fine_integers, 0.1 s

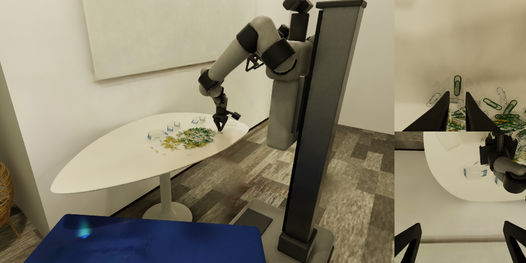R 275 -243 360, 57 1 -82, -3 100 -1, 90. L 380 -130 25, 0 0 -100, -23 97 0, 16. Camera -319 979 540, 57 -73 -38, -79 -62 0
27450,-24336,36010,-431,25398,-19,8969,38048,-13004,2515,3672,-31197,19,1648

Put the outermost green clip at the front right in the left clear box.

27450,-24336,36010,-431,25398,-19,8969,37950,-13041,1802,3671,-31178,34,1746
